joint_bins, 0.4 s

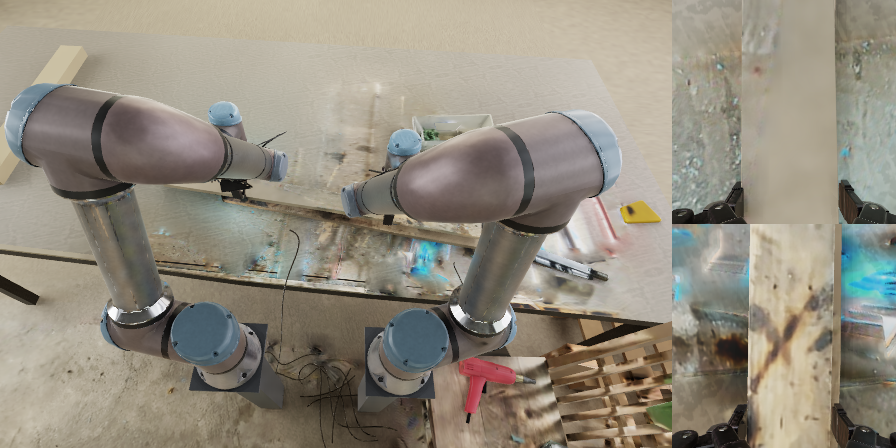R joints -71 -103 -133 -34 90 -61, 437 -202 40, 1 0 -100, -99 17 -1, 73. L joints 80 -69 121 -141 -91 -90, 511 242 38, 0 0 -100, -99 17 0, 78. Camera -189 -41 976, 53 0 -85, 3 -100 2

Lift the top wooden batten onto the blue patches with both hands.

128 126 128 131 128 128 94 128 130 128 126 128 128 108
